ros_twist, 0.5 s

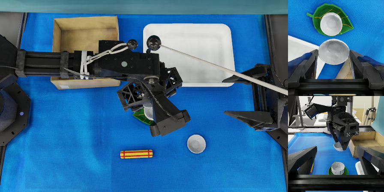R 2 -193 231, 1 100 4, 100 -1 -1, 70. L 21 -8 146, 0 -1 -100, -42 91 -1, 55. Camera -167 5 798, 28 0 -96, 2 -100 0

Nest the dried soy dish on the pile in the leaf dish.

right_twist: {linear: {x: 0.001, y: 0.000, z: 0.000}, angular: {x: -0.01, y: 0.00, z: 0.00}}
right_gripper: {position: 0.070}
left_twist: {linear: {x: 0.003, y: 0.000, z: -0.042}, angular: {x: 0.00, y: 0.00, z: 0.45}}
left_gripper: {position: 0.015}
